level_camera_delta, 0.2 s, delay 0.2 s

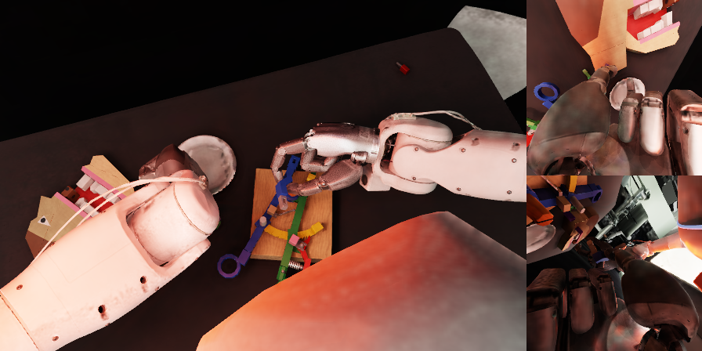R 33 628 232, -72 45 -52, 59 1 -81, 6, tips -46 -86 191, -46 -102 194, -28 -77 96, -8 -81 89, 9 -88 81. L -175 698 233, -60 80 3, 11 4 99, 28, tips -54 74 195, -51 111 195, -29 79 95, -10 81 92, 9 87 82. Camera 801, 0 93 37, 100 0 0

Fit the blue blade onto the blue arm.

R500500500500500500494t500500500i500501500m500500500 L486498530495482450502t500500500i500500500m500500500
